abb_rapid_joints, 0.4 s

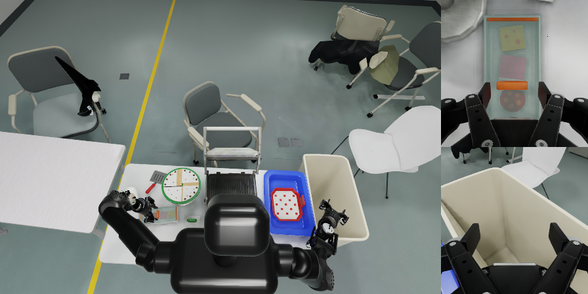R joints -2 -16 105 62 40 -6 11, 374 -610 151, 72 -54 -44, -60 -80 -1, 87. L joints -71 47 47 -63 -54 -19 30, 279 385 62, 6 -32 -95, -98 -19 0, 65. Camera -135 25 1423, 55 2 -84, 7 -100 2
T_ROB_R: MoveAbsJ [-2.4,-15.9,104.6,61.8,39.5,-6.2,11.5], vmax, fine, tool0;
T_ROB_R: g_MoveTo 86.5;
T_ROB_L: MoveAbsJ [-70.7,46.7,46.9,-62.8,-53.8,-18.9,29.5], vmax, fine, tool0;
T_ROB_L: g_MoveTo 65.3;

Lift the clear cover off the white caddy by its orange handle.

T_ROB_R: g_MoveTo 87.4;
T_ROB_L: MoveAbsJ [-70.3,43.6,50.5,-60.9,-56.9,-20.7,27.6], vmax, fine, tool0;
T_ROB_L: g_MoveTo 65.6;
